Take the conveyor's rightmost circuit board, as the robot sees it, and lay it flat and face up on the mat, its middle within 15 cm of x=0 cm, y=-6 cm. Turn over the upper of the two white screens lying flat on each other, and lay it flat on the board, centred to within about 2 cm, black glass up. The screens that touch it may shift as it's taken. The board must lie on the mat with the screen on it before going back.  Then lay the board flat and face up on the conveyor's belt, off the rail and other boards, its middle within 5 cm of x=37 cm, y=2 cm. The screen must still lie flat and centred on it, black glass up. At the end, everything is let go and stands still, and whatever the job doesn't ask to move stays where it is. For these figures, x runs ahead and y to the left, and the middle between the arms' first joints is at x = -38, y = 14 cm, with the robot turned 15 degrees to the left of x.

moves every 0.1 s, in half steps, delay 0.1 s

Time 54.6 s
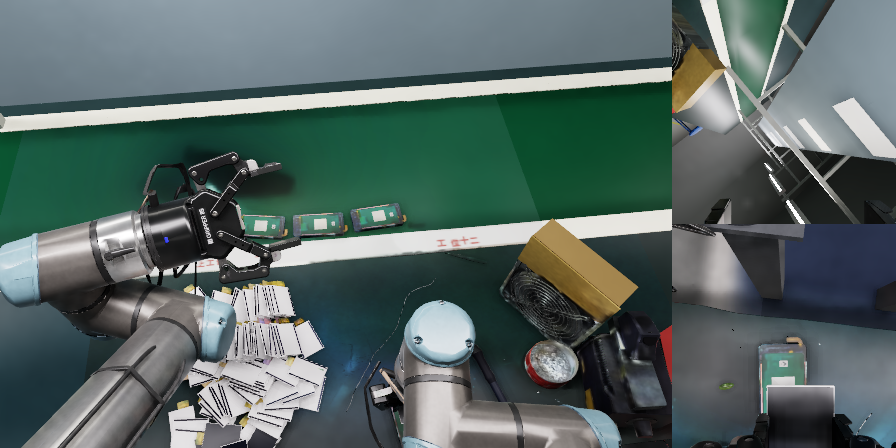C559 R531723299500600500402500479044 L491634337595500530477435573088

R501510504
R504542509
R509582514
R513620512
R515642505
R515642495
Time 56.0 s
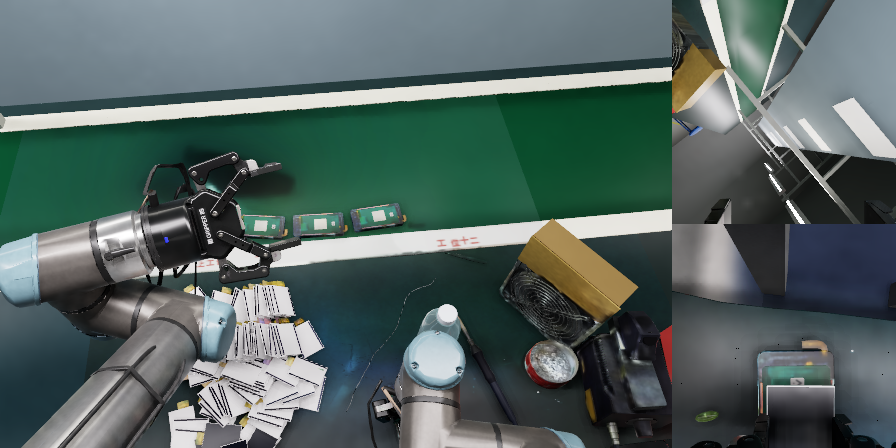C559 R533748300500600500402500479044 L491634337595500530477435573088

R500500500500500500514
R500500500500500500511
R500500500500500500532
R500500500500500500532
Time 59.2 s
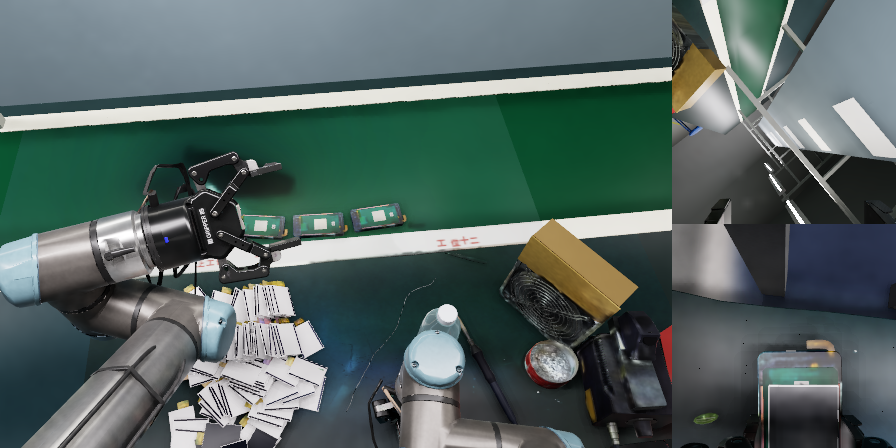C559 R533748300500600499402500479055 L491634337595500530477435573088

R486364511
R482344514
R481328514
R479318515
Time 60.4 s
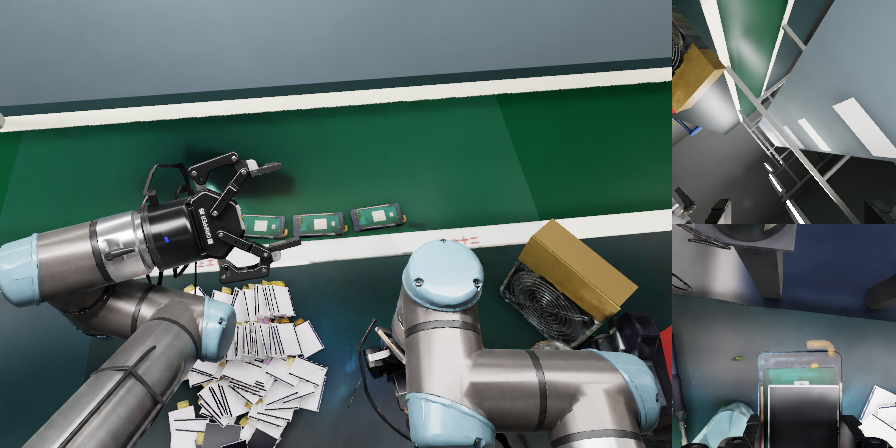C559 R528696305500600500402500479055 L491634337595500530477435573088

R489412506
R493442504
R494464501
R496480501
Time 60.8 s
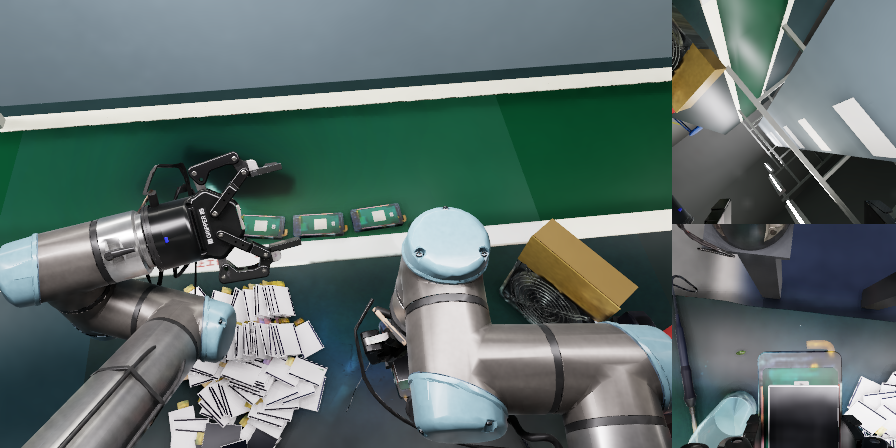C559 R526685306500600500402500479055 L491634337595500530477435573088

R498490500
R498494500
R498496500
hold
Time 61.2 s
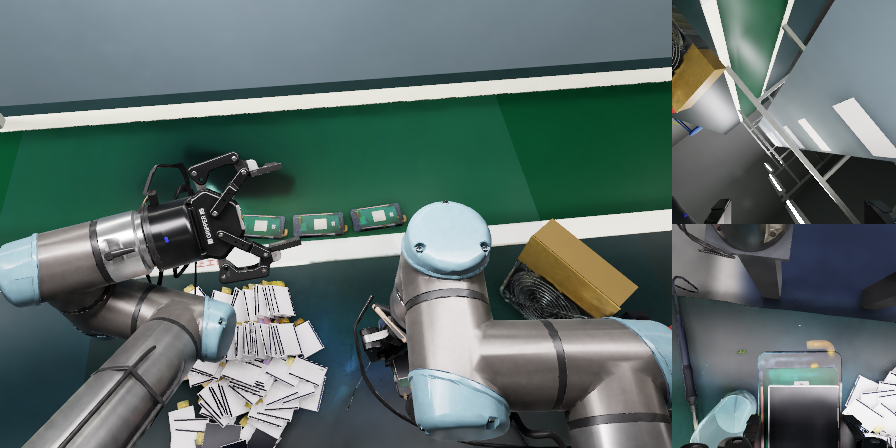C559 R526683306500600500402500479055 L491634337595500530477435573088

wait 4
R501500506500498500490
R504500520500494500490
R507500542500486500490
R509502572500478500490
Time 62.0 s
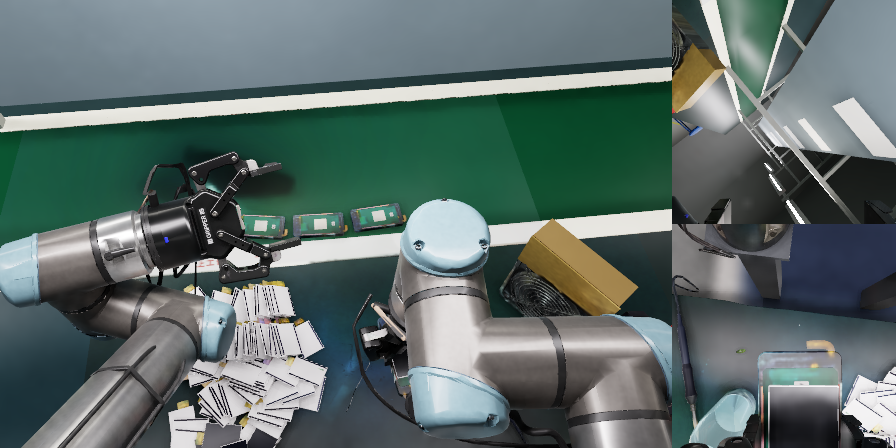C559 R526683306500600499402500478055 L491634337595500530477435573088

R515504601500468500490
R520510633500458500490
R525518660502450500490
R533530685502442500490
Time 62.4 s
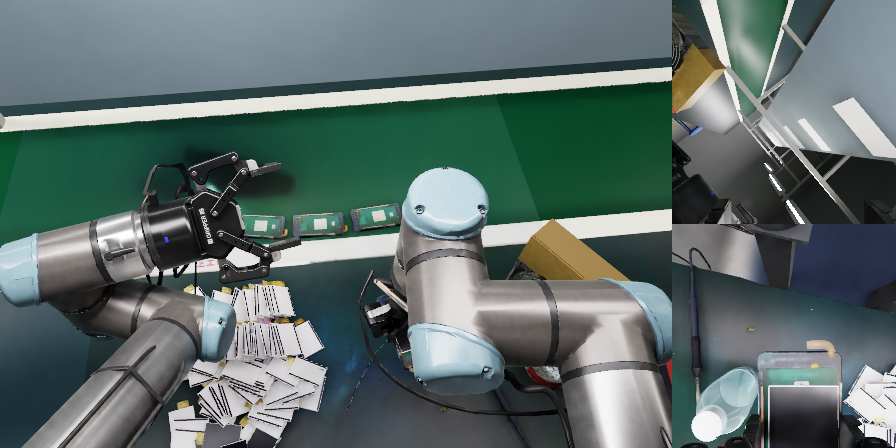C559 R527683317500600499406500466055 L491634337595500530477435573088

R541544706502436500490
R549560723500432500490
R557580733500428500490
R565600740500424500490
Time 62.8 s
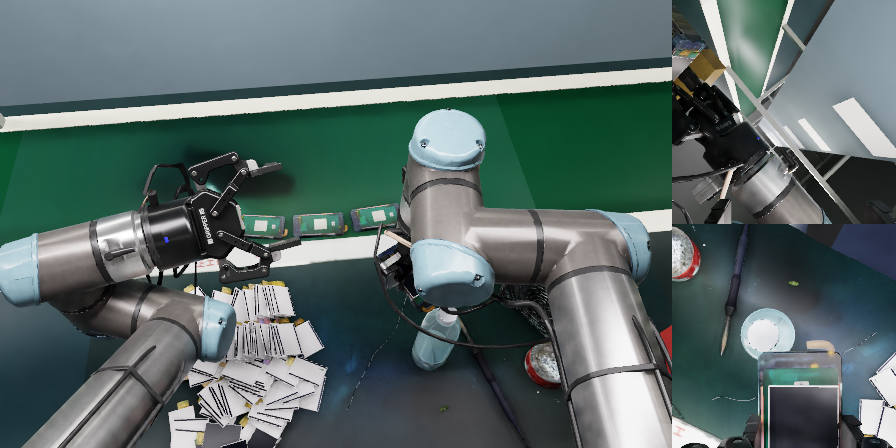C559 R531688341500600500418500443055 L491634337595500530477435573088

R553584683500442500490
R559600684500440500490
R563616683500438500490
R573640693500432500490
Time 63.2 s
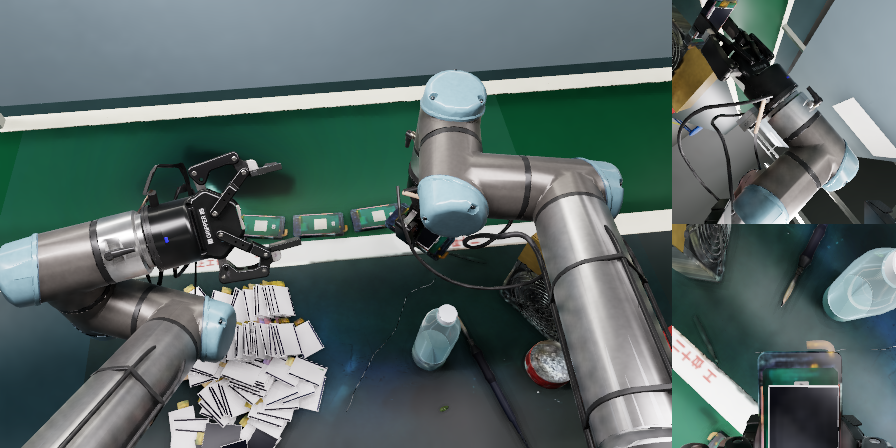C559 R538698366500600500436500423055 L491634337595500530477435573088

R559616653500446500490
R565630652500444500490
R567642645500444500490
R572660648500440500490
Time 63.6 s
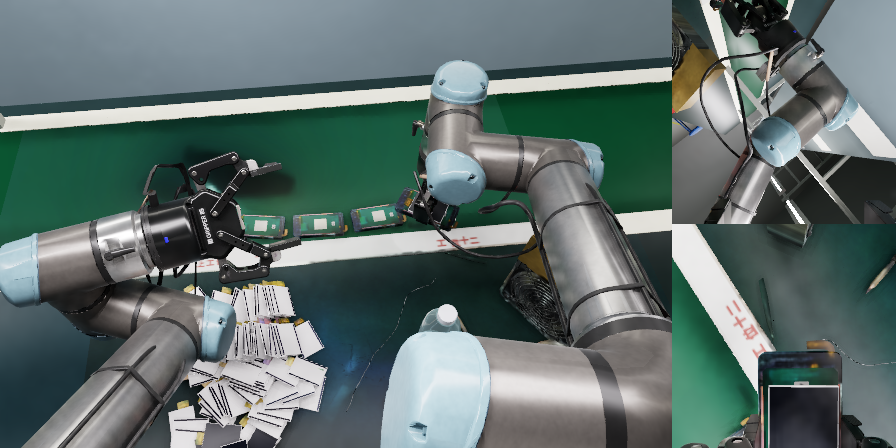C559 R545713386500600500458500409055 L491634337595500530477435573088

R575672644500440500490
R574674630500442500490
R568664610500448500490
R560646590500454500490
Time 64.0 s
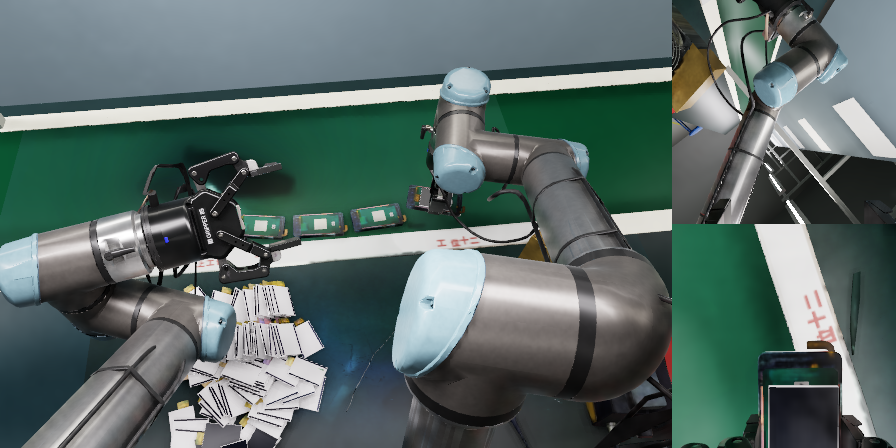C559 R554733403500600500481500402055 L491634337595500530477435573088

R549622569500464500490
R537590549500474500490
R525558532500482500490
R516534517500490500490
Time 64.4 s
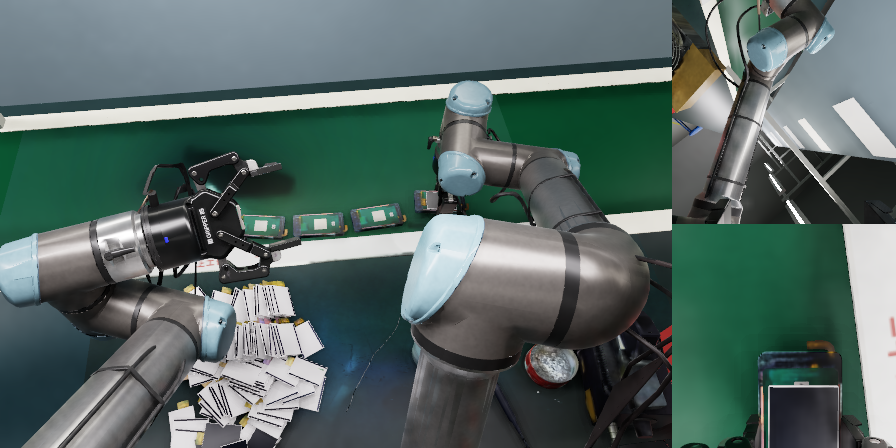C559 R560748413500600499497500400055 L491634337595500530477435573088

R510518508
R505508505
R505504503
R502502502
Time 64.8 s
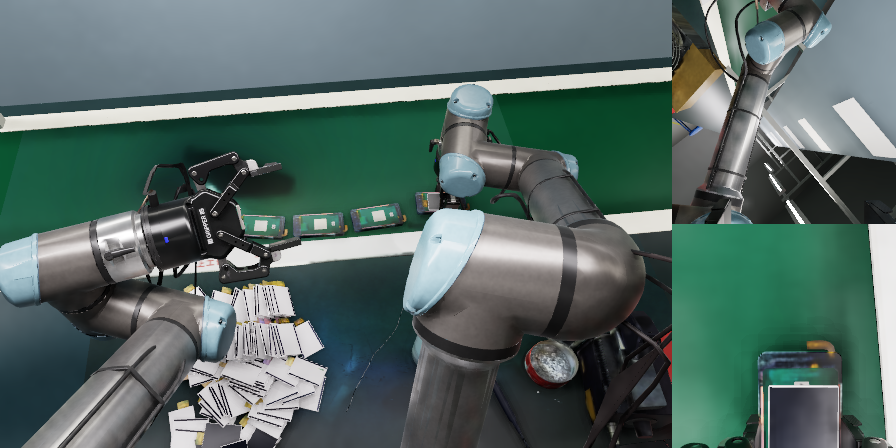C559 R561751414500600499501499400055 L491634337595500530477435573088

hold
R502502500500500500514
R502500500500500500507
R502500500500500500521
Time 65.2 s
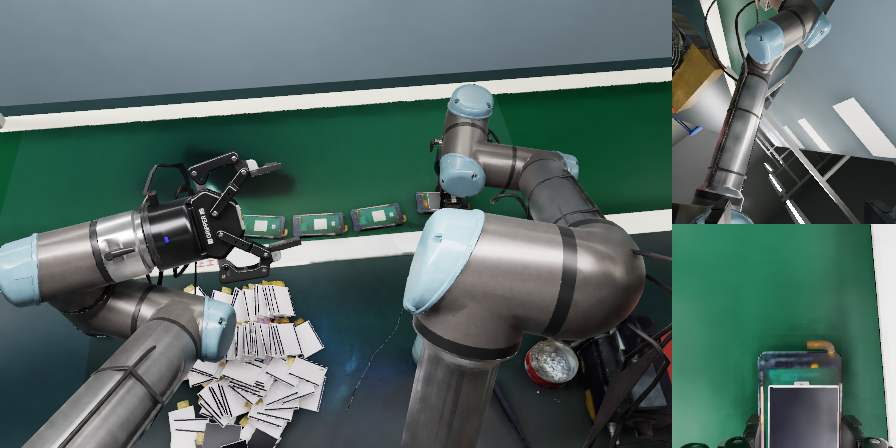C559 R561751414500600500501500400055 L491634337595500530477435573088

R500500500500500500521
R500494498500500500524
R498486498500500500513
R492464500500500500521
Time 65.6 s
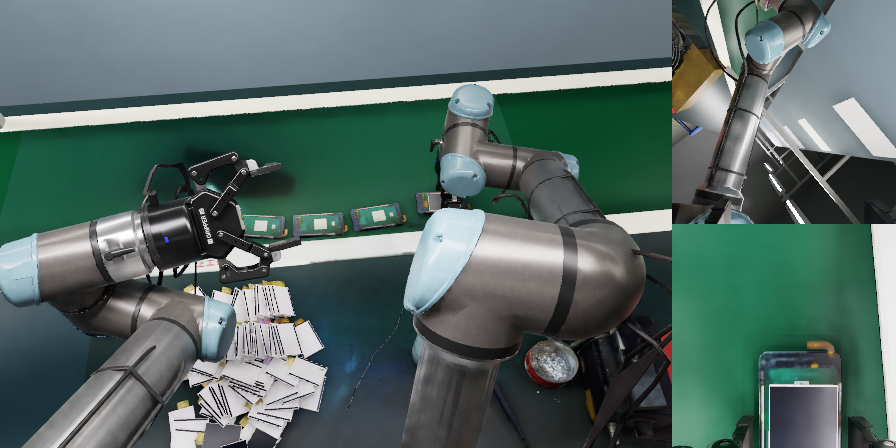C559 R561751414500600500501500400072 L491634337595500530477435573088

R487442499500500500512
R476408501502500500511
R464384502502500500509
R455374501502500500505
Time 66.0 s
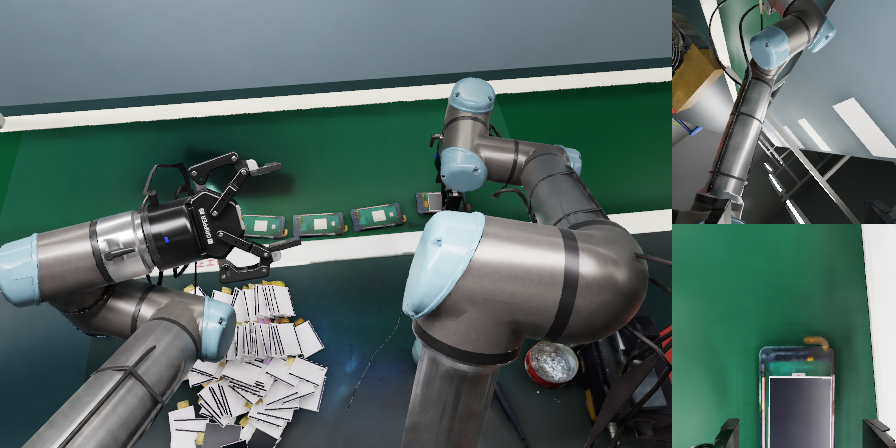C559 R560746414500600499501499400085 L491634337595500530477435573088

R451370500
R457390499
R463408500
R473436499
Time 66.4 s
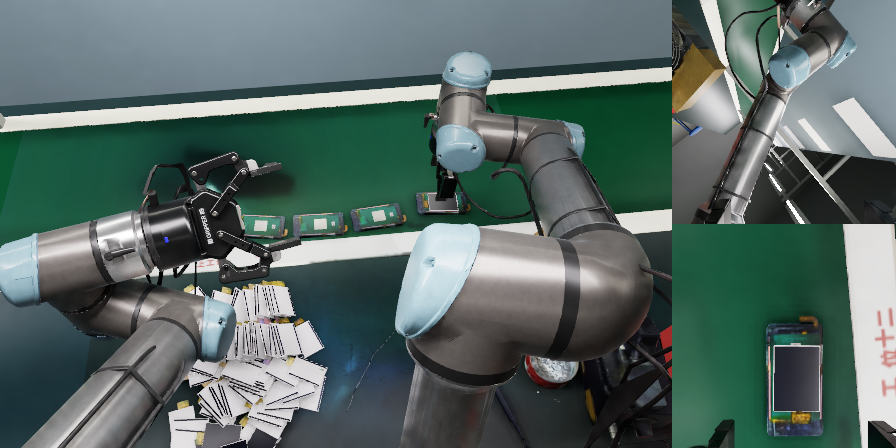C559 R555732414500600500501500400088 L491634337595500530477435573088

R484460499
R490476500
R494484499
R496490499
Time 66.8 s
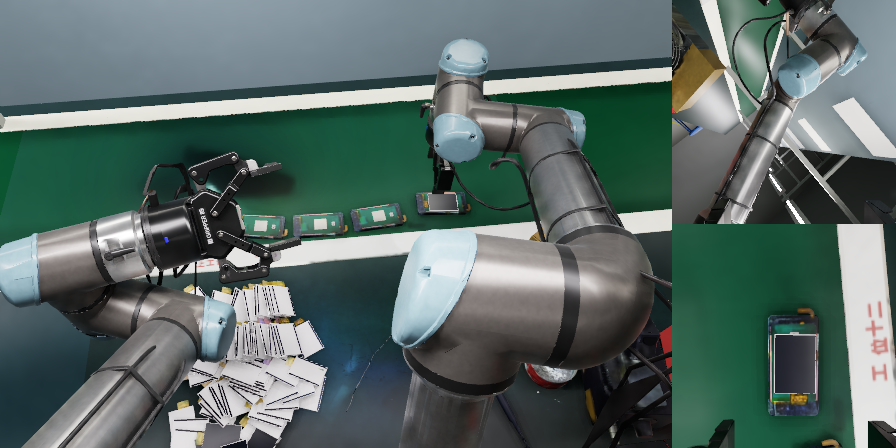C559 R553727414500600500501500400088 L491634337595500530477435573088

R496492499
R496494501
R498496500
hold
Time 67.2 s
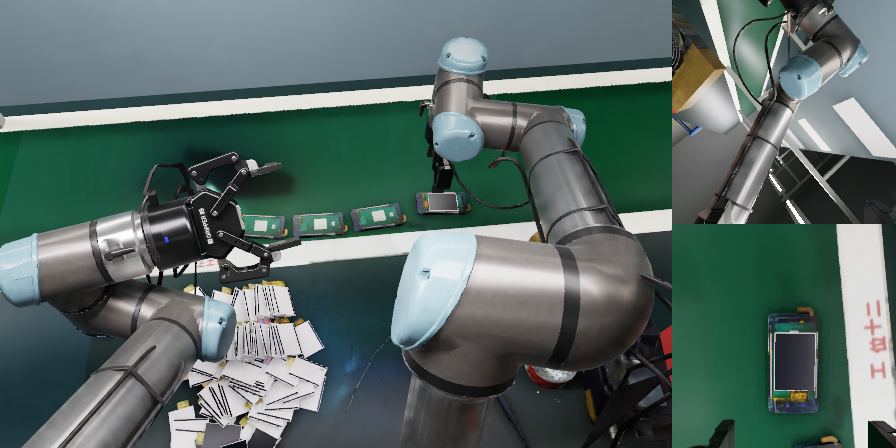C559 R553726414500600500501500400088 L491634337595500530477435573088

hold
hold
hold
hold
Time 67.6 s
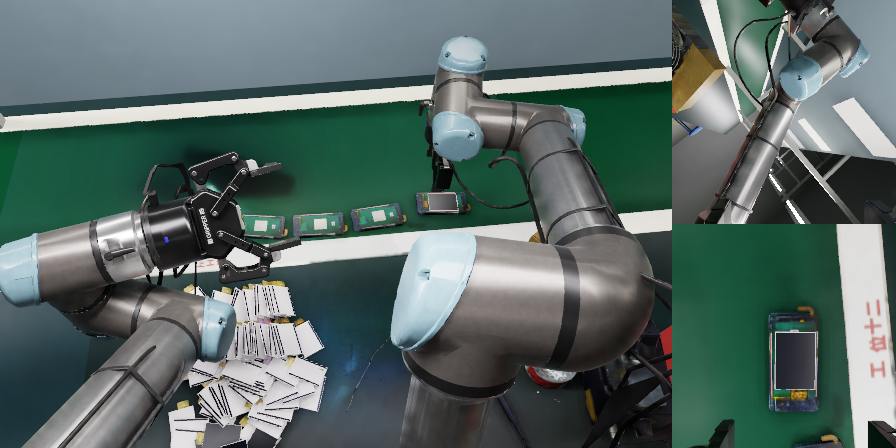C559 R552725414500600500501500400088 L491634337595500530477435573088

hold
hold
hold
hold
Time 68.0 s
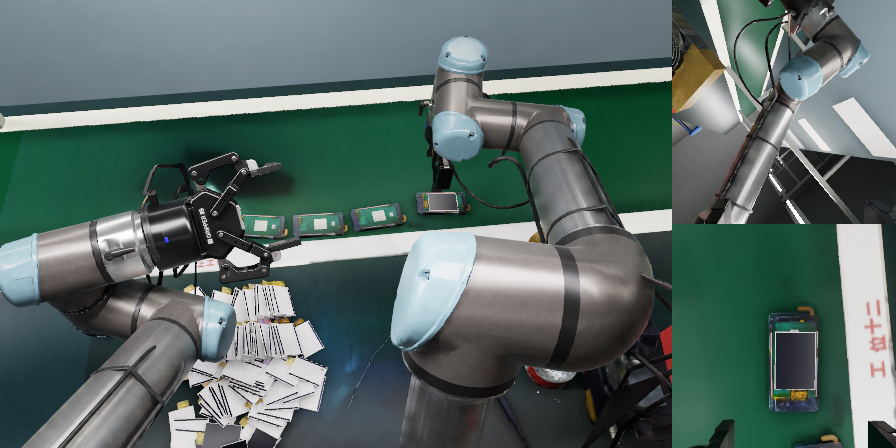C559 R552725414500600500501500400088 L491634337595500530477435573088

hold
hold
hold
hold
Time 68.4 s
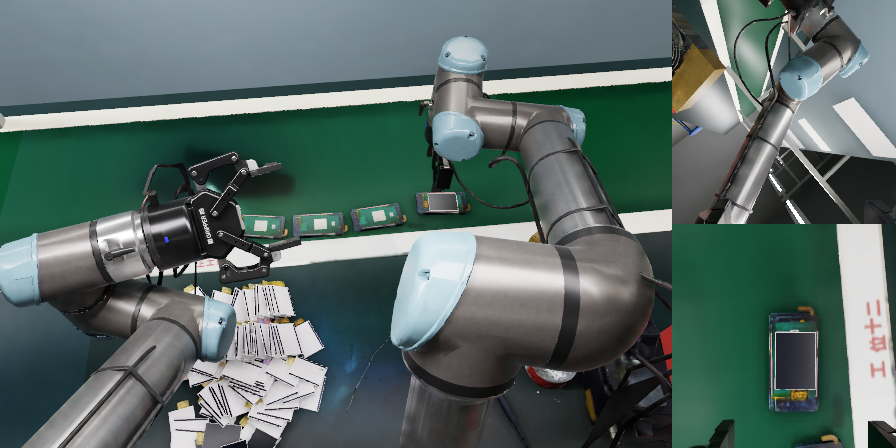C559 R552725414500600500501500400088 L491634337595500530477435573088

done
